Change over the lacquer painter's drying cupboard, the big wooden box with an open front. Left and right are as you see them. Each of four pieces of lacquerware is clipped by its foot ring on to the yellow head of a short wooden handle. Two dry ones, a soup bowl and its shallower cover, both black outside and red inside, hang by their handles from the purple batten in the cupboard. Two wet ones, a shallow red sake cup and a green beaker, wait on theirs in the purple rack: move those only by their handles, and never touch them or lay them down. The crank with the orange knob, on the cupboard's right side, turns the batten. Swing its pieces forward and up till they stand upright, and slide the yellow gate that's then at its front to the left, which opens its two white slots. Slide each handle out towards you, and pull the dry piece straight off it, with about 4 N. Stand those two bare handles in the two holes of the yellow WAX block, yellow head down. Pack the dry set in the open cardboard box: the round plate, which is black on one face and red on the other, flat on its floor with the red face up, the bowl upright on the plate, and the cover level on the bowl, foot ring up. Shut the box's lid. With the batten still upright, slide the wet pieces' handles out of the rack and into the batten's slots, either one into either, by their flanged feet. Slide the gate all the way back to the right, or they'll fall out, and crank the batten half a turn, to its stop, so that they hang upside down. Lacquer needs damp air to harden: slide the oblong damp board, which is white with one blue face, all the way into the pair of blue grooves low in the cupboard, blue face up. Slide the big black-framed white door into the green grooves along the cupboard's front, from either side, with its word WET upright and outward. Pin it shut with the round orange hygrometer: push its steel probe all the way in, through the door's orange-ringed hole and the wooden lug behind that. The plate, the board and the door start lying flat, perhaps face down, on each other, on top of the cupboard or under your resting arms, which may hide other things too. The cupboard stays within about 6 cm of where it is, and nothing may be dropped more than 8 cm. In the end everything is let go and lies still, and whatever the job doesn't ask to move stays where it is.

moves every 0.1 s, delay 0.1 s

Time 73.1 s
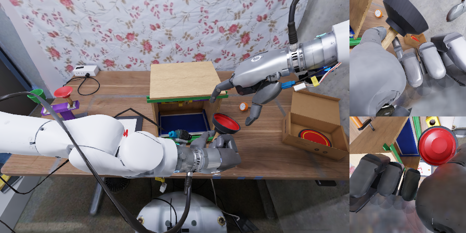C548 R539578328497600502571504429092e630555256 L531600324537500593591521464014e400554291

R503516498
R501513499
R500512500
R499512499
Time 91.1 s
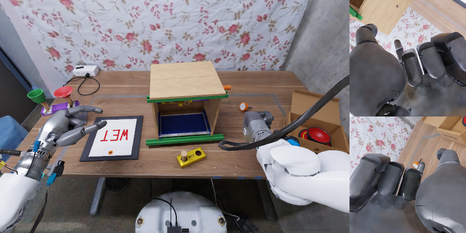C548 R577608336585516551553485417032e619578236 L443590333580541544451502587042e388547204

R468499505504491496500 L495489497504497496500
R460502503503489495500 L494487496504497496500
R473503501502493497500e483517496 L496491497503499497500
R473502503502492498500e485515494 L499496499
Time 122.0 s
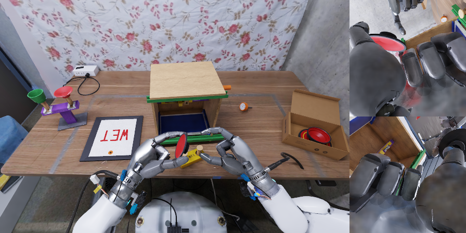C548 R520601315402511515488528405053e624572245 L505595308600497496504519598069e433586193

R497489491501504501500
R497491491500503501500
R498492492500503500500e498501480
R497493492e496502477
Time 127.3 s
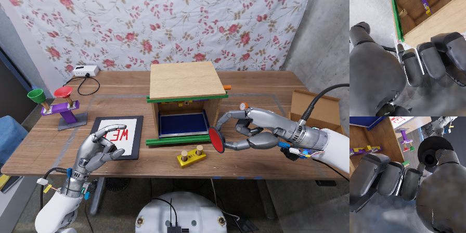C548 R530587312418555484538531413028e632551235 L461599318599492510490493599065e425594211

R517490502504493490490e501497500 L467507517503493500487
R517490501504493490490e500502498 L467507518502493500500
R517488502505494490490 L467507518501492500500
R518487503506494490490 L467506517501492500500
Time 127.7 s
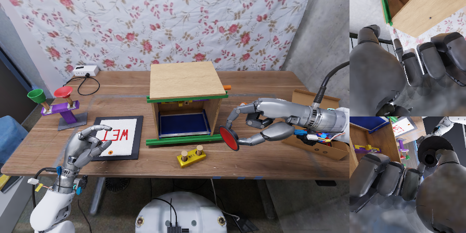C548 R537583312429567478551528419028e633548236 L448602325598491519480489597033e425596218

R519489502505494489490 L467506516500492500500
R520491502505494489490e500500504 L467506517500492500500
R521492502505495489490e500504503 L466506517500491500500e506506515
R521492505506496490490 L467506517499491501500e507505514
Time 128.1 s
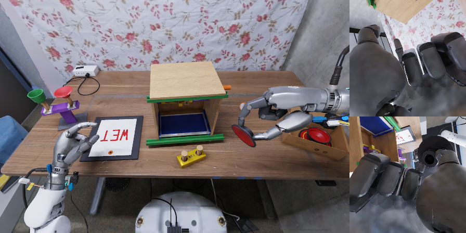C548 R546579312444580477564523427028e633545238 L434605332594490531468489594033e425598225

R522492505506496489490 L465506517499491500500
R525494505506496489490 L464505516499490500500
R526496506506497489490e500505504 L466505516498490501500
R527498506506498489490e499509503 L466506516498491501500
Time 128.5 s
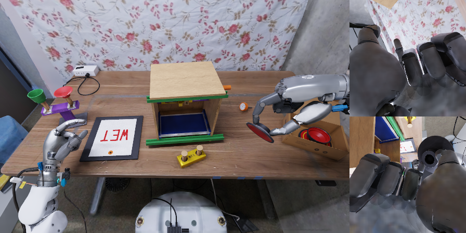C548 R555577313459589480572518433028e634543240 L420607339590491544456491589033e426599231

R527498508507499489490 L465506516498491501500
R530500509507500489490 L465505516497490501500
R532502510506500489490 L465505515497490501500
R532505511506501489490e499509503 L465506514497491501500e499500513
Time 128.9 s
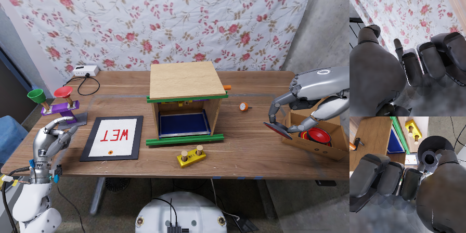C548 R567578316474596487575512435028e633545240 L407610345583494555444494583033e424599236

R533507512507502489490e498513502 L466505515497491501500e499500514
R532507513507503490490 L464504515497490501500
R519503509504502494490 L476502509498493501500
R519504509504502495490 L477503508498493501500
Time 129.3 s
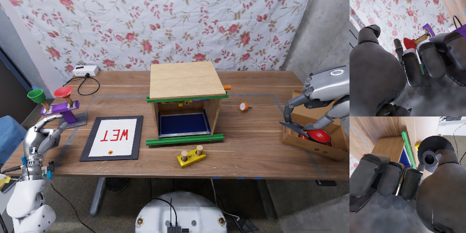C548 R580581320489599496575505434028e633548241 L394612350576497565435496576033e423599241

R526509510505503493490 L473505511497492502500
R532511513505505491490 L466505513496491502500
R520506509503503495490 L476502509497494501500
R519505509503503496490 L477503509497493501500
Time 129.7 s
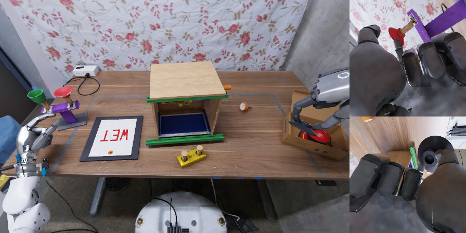C548 R590585324499600502572502431028e633549241 L384614354569502573427498569033e421598244

R525511511504505493490 L472505511496491502500
R530513513505506492490 L466504513496490503500
R518506509504504496490 L477502508498494502500
R518506510503504496490 L478503508498494502500
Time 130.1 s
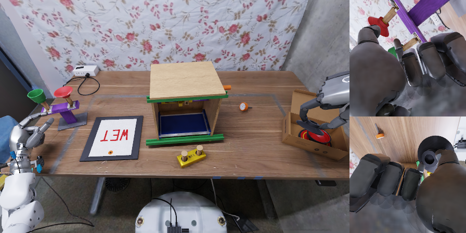C548 R600590328509599506568499426028e632552241 L374616358560507580420500560033e418596247

R525511513504506494490e499503499 L473505511496492502500
R528514515505507494490e498506498 L466504512496490503500
R517508508503504496490 L478501508497494502500
R517508509502505497490 L483501506498495501500
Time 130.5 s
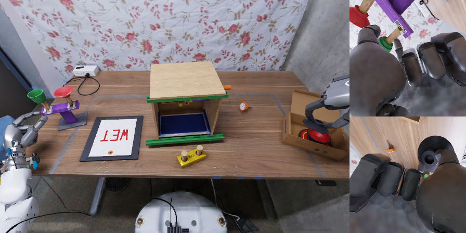C548 R610595332518598510562497421028e631555240 L364619362551513585414500551033e416594251

R524511514504507495490 L484502506497495502500
R527514515504508494490 L480503507497494502500
R515507511503505497490 L487500504499496501500
R515507511503505497490e499504499 L494499502
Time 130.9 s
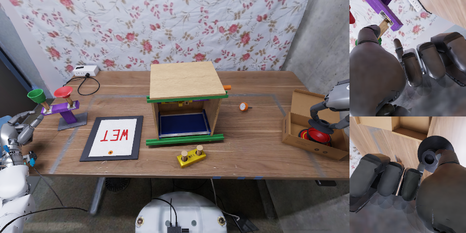C548 R619601337527596512554495416028e629560241 L358620365544517588411500545033e415593253

R522512514503508495490e498506498
R526515514503510495490
R515509510503506497490
R515507512503506497490
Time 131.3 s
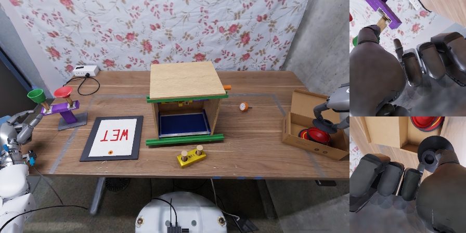C548 R629606341535593511544495410028e628564241 L357620365544517588410500544033e414593253

R522511516504509496490e498503496
R524514517504511496490e499502494
R522515512502510495490
R518513511502509496490
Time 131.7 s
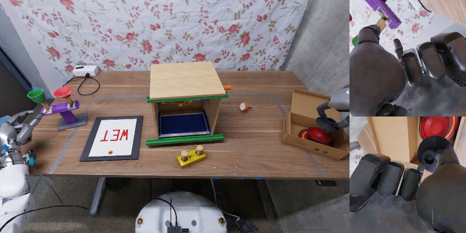C548 R639611347543590510531496405028e627567240 L357620365543517589410500544033e414593253

R513510511502508497490
R510506510502506498490
R506504508502504499490e499501499
R505503507502504499490
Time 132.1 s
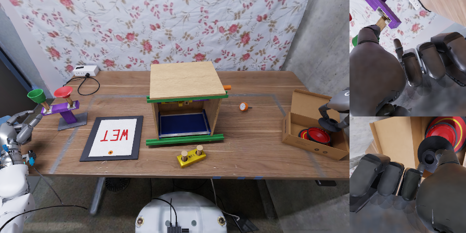C548 R644615350548588507521497402028e625570240 L357620365543517589410500544033e414593253

R506505504501504499490
R504504504501503499490
R504503504501502499490
R504502505501502499490
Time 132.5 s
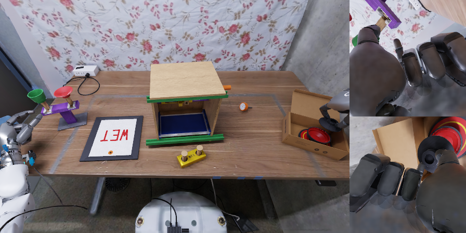C548 R647617352550587506515498401028e624571240 L357620365543517589410500544033e414593253

R504503505501503499490
R503503504
R500501503
R500499502
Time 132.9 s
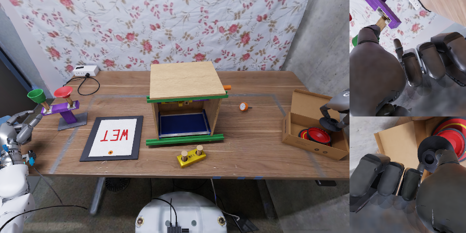C548 R649618353551586505513498401028e624572240 L357620365543517589410500544033e414593253

R500499502
R500499502
R499499502
R499499501
R500498501
R500498501
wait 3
R500514500500502501490
R500527500499503502490
R498530498498503503490
R498523499
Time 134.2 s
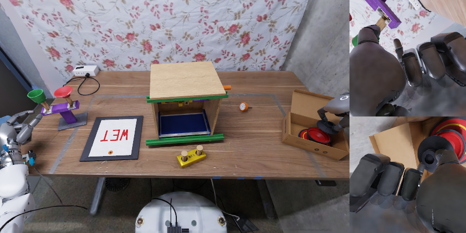C548 R650624353550587503510498401028e623573240 L357620365543517589410500544033e414593253

R499518501
R498517500
R498514500
R499511500
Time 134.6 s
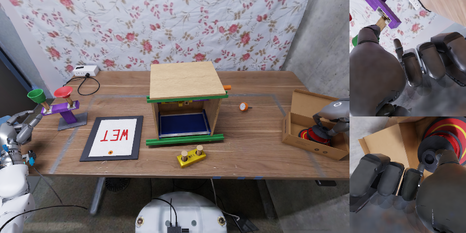C548 R649631353549587503509498400028e621575240 L357620365543517589410500544033e414593253

R499510500
R499509500
R499509500
R499508500
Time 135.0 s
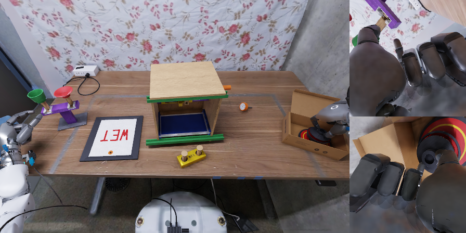C548 R649635353549587503509498400028e621576240 L357620365543517589410500544033e414593253

R499508500
R499505500
R499503500
R499501500500500500526
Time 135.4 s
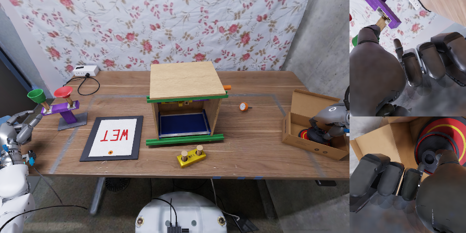C548 R649637353549587502509498400028e620577240 L357620365543517589410500544033e414593253

R499501500500500500526
R499501500500500500519
hold
hold
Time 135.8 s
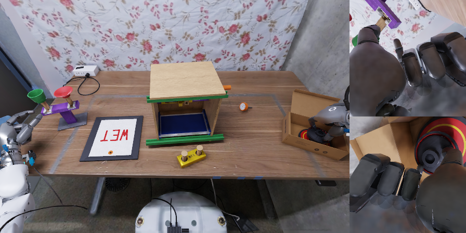C548 R649637353549587502509498400047e620577240 L357620365543517589410500544033e414593253

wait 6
R500494500
R500488500
R501476501
R502467501
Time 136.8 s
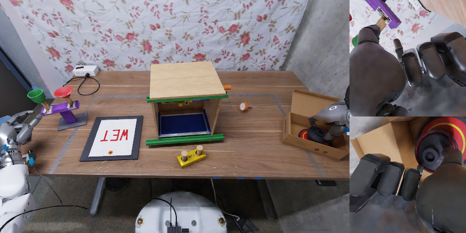C548 R648635353548587502509498400048e620577240 L357620365543517589410500544033e414593253

R503458502
R503454502
R499452506497501501500
R494452510493503504500
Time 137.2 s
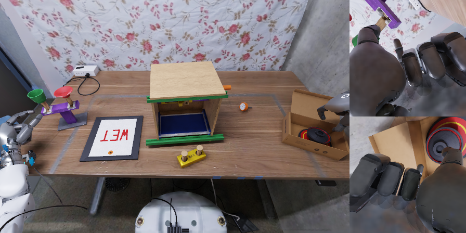C548 R648619353547588500508496400048e624572242 L357620365543517589410500544033e414593253

R490469523492502498500
R487490531491500492500
R483501528491498492500e506477533
R485505529493499490500e502481532
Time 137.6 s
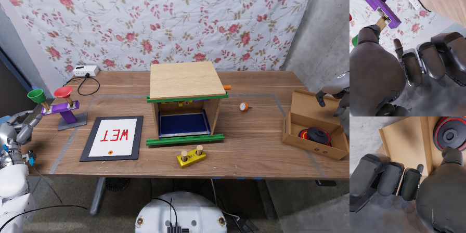C548 R645609360550586490506486401048e627563253 L357620365543517589410500544033e414593253

R488510531494499487500
R485511529495498488500
R485512530495499488500
R487513532495499487500
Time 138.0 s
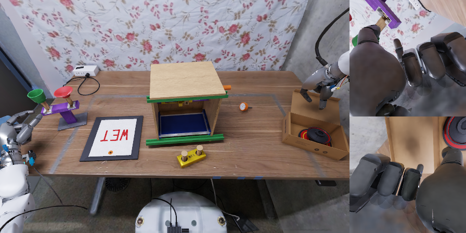C548 R640613372565574483503476403048e625559268 L357620365543517589410500544033e414593253

R487511528497499490500e485501533
R490512528497500488500e483500532
R494515530496500485500
R490515523497499489500
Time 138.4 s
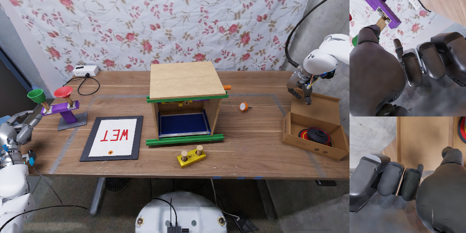C548 R636618384578559480497471404048e618561282 L357620365543517589410500544033e414593253

R493515522497500488500
R498515524497501486500
R493515519497501490500
R499513513498501491500
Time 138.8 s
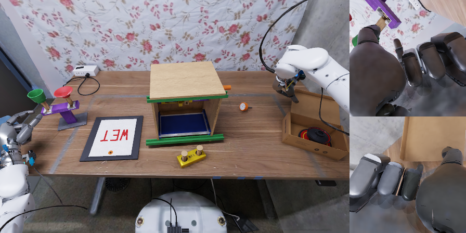C548 R633624393587544478492468405048e607564294 L357620365543517589410500544033e414593253

R503511512499501490500
R501512509498501491500
R500510507498501493500
R502506505499501495500
